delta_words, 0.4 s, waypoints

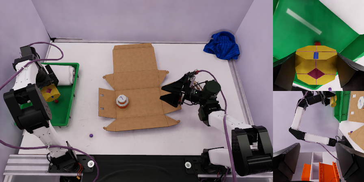R 116 723 434, -91 1 41, 0 100 -3, 72. L -448 842 528, -19 94 27, 82 0 57, 72. Camera 943, 0 85 52, 100 0 0

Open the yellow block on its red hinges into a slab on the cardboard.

R left 6 up 1 cw 4 open 21 L right 13 up 37 near 1 tipaway 1 tipright 2 close 41
